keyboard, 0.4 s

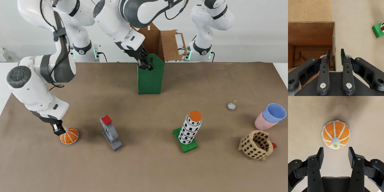R -344 766 376, 2 100 2, 46 1 -89, 50. L 41 651 637, 55 83 2, 3 0 -100, 26. Camera 878, 2 81 58, 100 -2 0

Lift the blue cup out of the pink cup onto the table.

R> d1 f1 x1 L> f1 z4
